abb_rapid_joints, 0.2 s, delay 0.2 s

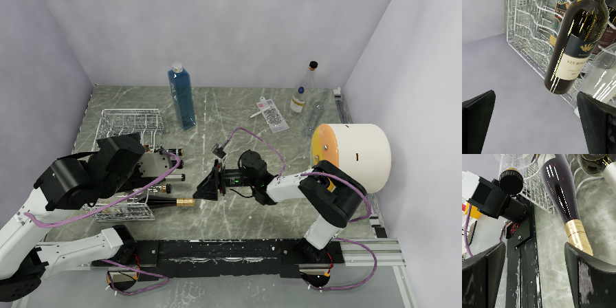R joints 47 96 32 55 -43 39, 166 72 133, -1 100 -10, 71 -7 -70, 60. L joints -52 50 75 -77 -34 41, 183 260 308, 77 -4 -64, -63 -20 -75, 86. Camera -189 1 931, 52 -4 -85, -1 -100 4
T_ROB_R: MoveAbsJ [47.1,95.5,32.2,55.4,-43.2,39.5], vmax, fine, tool0;
T_ROB_R: g_MoveTo 60.1;
T_ROB_L: MoveAbsJ [-51.9,49.6,75.3,-77.0,-34.4,41.4], vmax, fine, tool0;
T_ROB_L: g_MoveTo 86.1;

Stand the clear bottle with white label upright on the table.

T_ROB_R: MoveAbsJ [50.0,100.3,37.2,62.2,-42.1,43.3], vmax, fine, tool0;
T_ROB_R: g_MoveTo 60.5;
T_ROB_L: MoveAbsJ [-47.6,50.6,76.3,-83.0,-29.5,50.5], vmax, fine, tool0;
T_ROB_L: g_MoveTo 86.4;
